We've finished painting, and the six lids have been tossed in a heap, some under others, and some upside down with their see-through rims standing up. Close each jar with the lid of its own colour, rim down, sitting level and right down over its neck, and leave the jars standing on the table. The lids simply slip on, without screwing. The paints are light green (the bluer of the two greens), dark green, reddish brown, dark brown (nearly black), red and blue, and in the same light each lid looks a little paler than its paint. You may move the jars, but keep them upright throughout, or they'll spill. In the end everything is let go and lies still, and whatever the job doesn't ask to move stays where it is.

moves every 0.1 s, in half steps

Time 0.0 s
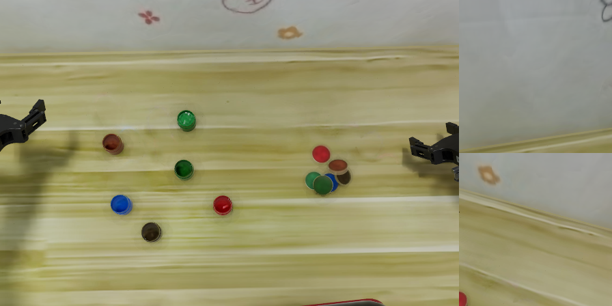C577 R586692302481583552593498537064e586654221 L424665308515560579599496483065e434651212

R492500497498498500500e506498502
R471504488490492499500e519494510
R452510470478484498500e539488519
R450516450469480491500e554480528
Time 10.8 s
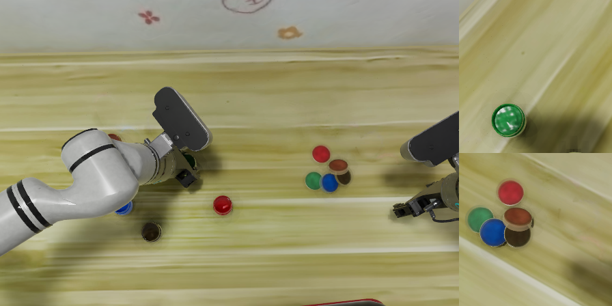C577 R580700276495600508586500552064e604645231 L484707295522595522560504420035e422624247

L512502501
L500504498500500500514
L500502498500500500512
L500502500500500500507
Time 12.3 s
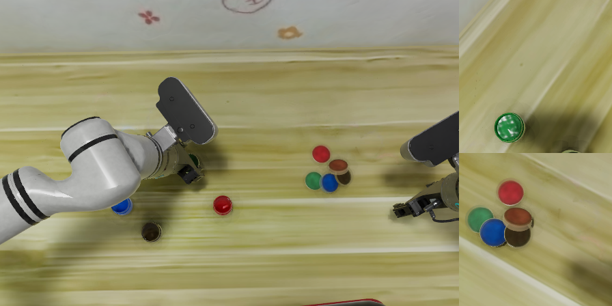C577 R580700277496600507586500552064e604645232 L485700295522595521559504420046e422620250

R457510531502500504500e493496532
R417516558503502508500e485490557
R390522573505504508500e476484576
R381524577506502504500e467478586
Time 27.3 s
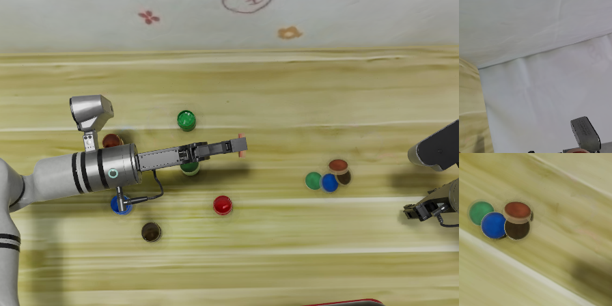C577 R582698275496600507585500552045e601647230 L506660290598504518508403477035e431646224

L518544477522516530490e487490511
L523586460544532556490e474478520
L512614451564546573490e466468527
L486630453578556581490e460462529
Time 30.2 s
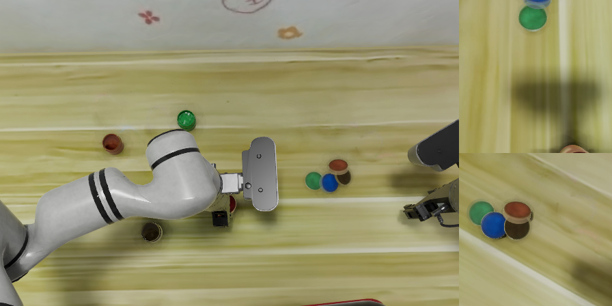C577 R582698275496600507585500552045e601647230 L502708276515599501502501400035e440626255

L510502499
L502504498500500500514
L502502498500500500512
L502500500500500500508
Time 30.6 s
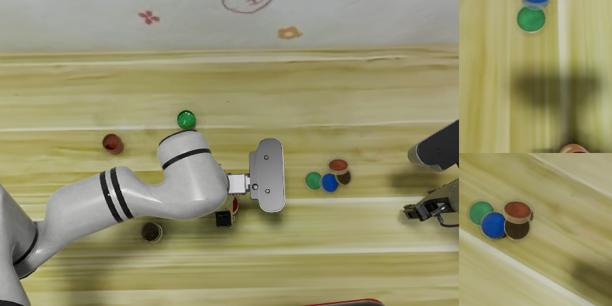C577 R582698275496600507585500552045e601647230 L502708275513599501501501400045e442626256

hold
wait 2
L502470498
L502440498
L502456502
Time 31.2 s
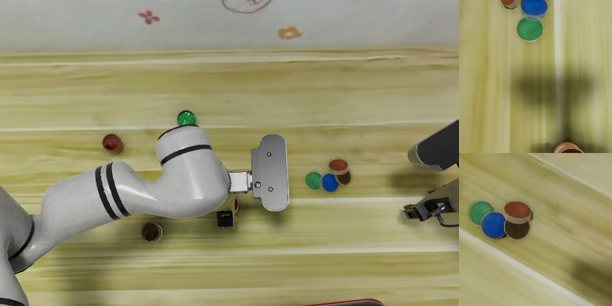C577 R582698275496600507585500552045e601647230 L503702275514599501501500400045e442624258

L498488504
hold
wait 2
R493502507500502502500e498500506
R472508524498508506500e490500525
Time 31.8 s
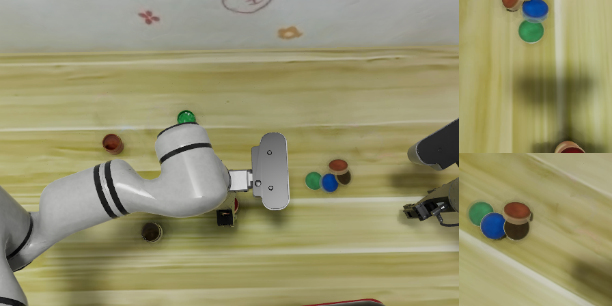C577 R581698275495600507586501550045e600647232 L503701275514599501501501400045e442623258

R444516544495514508500e476498548
R421520556493514507500e463496565
R407520561492516505500e452492572
R403520558494518504500e446488574
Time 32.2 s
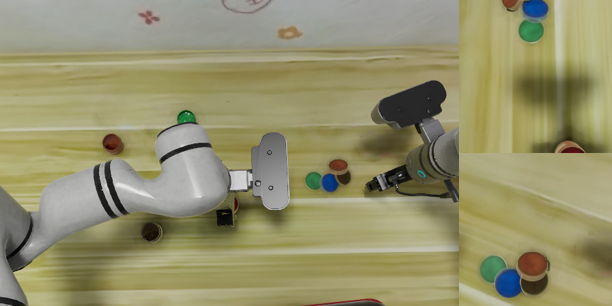C577 R566703286492600502592507538045e594645243 L503701275514599501501501400045e442623258

R407518553494516500500e445486566
R423516540494514496500e447484558
R439510531498510496500e456484543
R462506519500504496500e472490524
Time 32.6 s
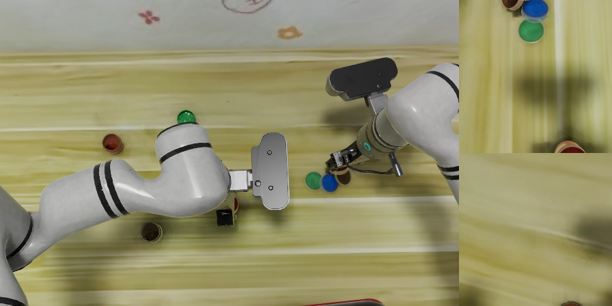C577 R553706294495600500596505528045e585643254 L502701275514599501501501400045e442623258

R483502509e485496511
R492500501
hold
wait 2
R496510500500510494500
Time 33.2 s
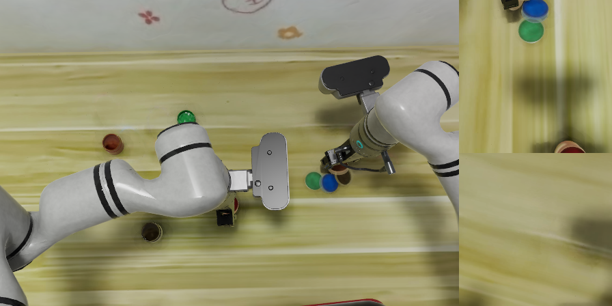C577 R552707294497600500596503527045e583642255 L502701275514599501501501400045e442623258

R496520500501518488500
R494516498503512490500
R496514500e508494505
R498516500e517492507
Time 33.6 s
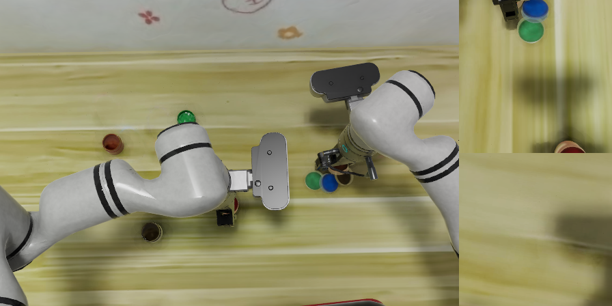C577 R550710294502600502598498520045e581643255 L502701275514599501501501400045e442623258

R504510502
R504508500
R502508498
R502506498498500500493
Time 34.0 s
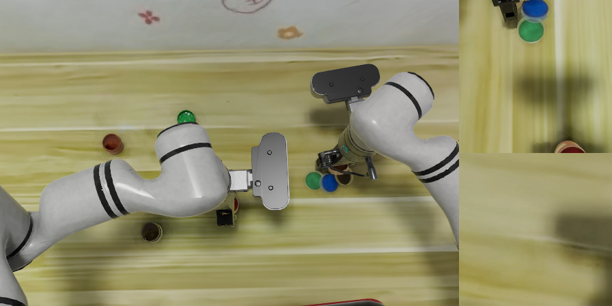C577 R551712294502600501598498520044e582642255 L502701275514599501501501400045e442623258

R500502500498500500493e507494507
R500500500500500500486e508494505
R502498502502500500486
R500498500500500500487
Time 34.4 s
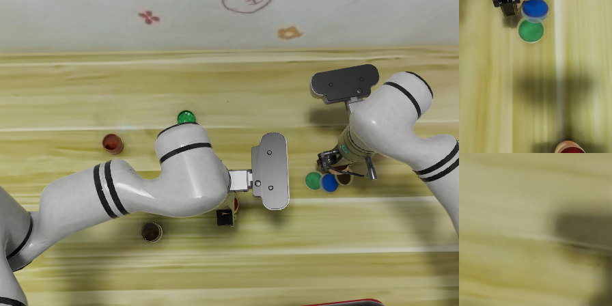C577 R551712294502600501598498520034e583642255 L502701275514599501501501400045e442623258

R502500500500500500488
R502500500500500500493
R502500500500500500493
R500496500500500500493
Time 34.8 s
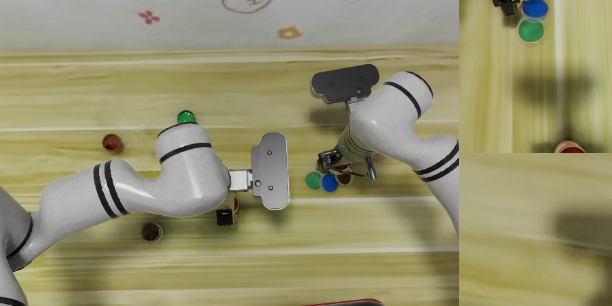C577 R551712294502600501598497520034e583642256 L502701275514599501501501400045e442623258

R500492500
R500482500
R500472502
R500470502
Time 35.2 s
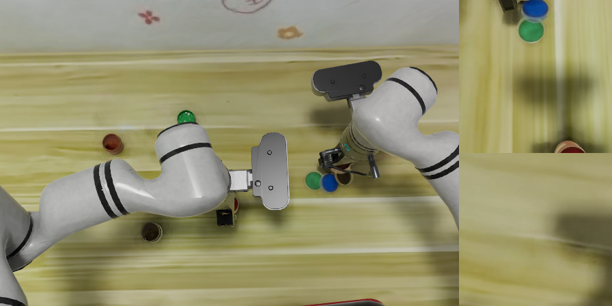C577 R551708294502600501598497520034e583641257 L502701275514599501501501400045e442623258

R502470500e514480519
R502480500e517482515
R504492504
hold
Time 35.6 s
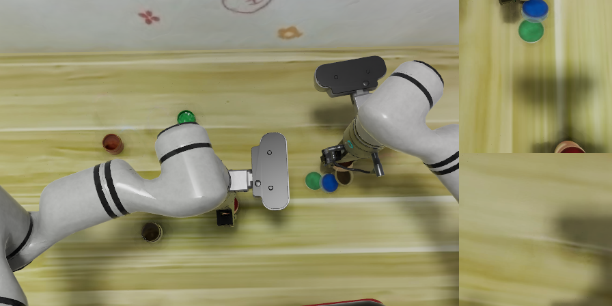C577 R551705294502600501598497520034e586638259 L502701275514599501501501400045e442623258

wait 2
R493500507504496504490e506500498
R482500529511488517490e523504488
R470494552522480530490e540506475
R468482568533476533490e553508464
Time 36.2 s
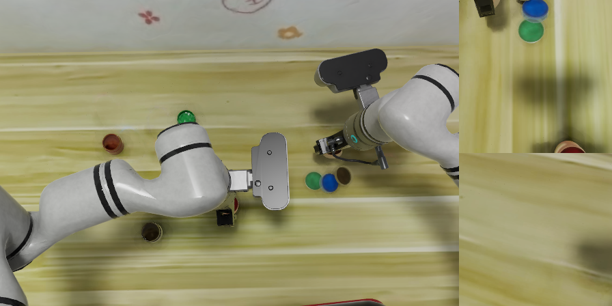C577 R546704302487598513594509532034e590639256 L502701275514599501501501400045e442623258

R474470570538476531490e555506460
R483466559534482525490e547504464
R495474538523490514490e530502474
R501490514510496505490e513500489
